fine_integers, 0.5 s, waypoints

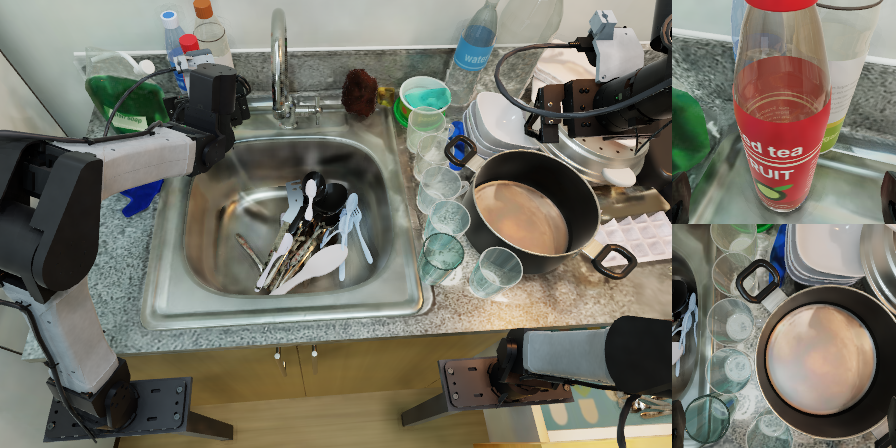R 278 -348 324, 49 2 -87, 2 -100 -1, 98. L 519 187 160, 89 25 -39, 27 -96 0, 90. Camera -87 5 733, 48 -7 -87, -7 -100 4
27807,-34819,32375,-30230,-283,-7963,9820,51927,18717,16023,-24826,-3382,-16364,9021

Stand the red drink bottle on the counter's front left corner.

27809,-34818,32378,-30229,-283,-7965,9820,57205,20576,15277,-24961,-3285,-16276,8906
